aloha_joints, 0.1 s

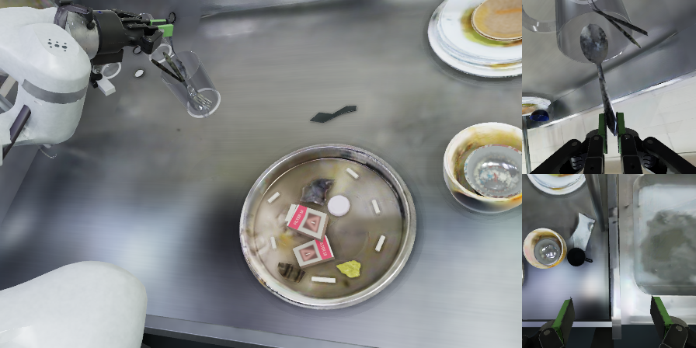R joints -3 -62 -7 -161 -3 125 -7, 346 -353 384, 44 1 -90, 3 -100 0, 88. L joints -85 -50 103 -126 1 172 -98, 662 496 248, 73 -35 -59, 57 79 24, 14. Camera 4 1 721, 51 35 -78, 20 -94 -28
[-1.480, -0.866, 1.802, -2.198, 0.011, 3.005, -1.702, 0.16, -0.048, -1.082, -0.123, -2.812, -0.056, 2.177, -0.122, 1.00]

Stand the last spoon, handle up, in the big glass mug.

[-1.567, -1.016, 1.889, -2.153, 0.032, 3.091, -1.605, 0.00, -0.048, -1.082, -0.123, -2.812, -0.056, 2.177, -0.122, 1.00]
